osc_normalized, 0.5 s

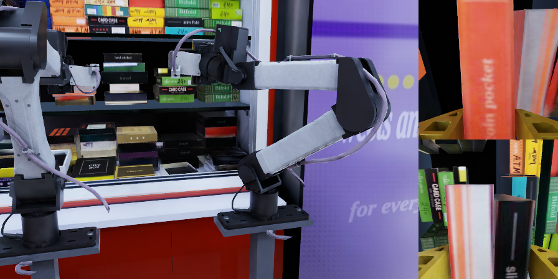R 262 -137 371, 97 17 14, -14 -2 99, 56. L 423 215 327, 100 -2 -7, -7 2 -100, 36. Camera -688 83 354, 95 -26 -20, -26 -97 0

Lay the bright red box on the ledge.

[0.000, 0.000, 0.000, 0.000, 0.000, 0.000, 0.10, -0.187, -0.002, 0.082, -0.020, -0.002, -0.046, 0.55]
